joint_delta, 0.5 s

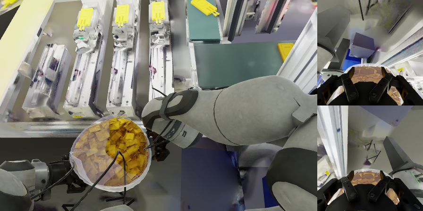R joints -9 7 50 -147 66 150 51, 315 130 729, -16 56 -81, -95 -32 -3, 88. L joints 20 -11 38 -164 -36 122 -26, 236 353 732, 27 -65 -71, 94 35 4, 88. Camera 10 18 1558, 53 7 -85, -1 -100 -9

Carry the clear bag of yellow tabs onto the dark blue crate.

R509523465436733498279500 L376608439457298504653500
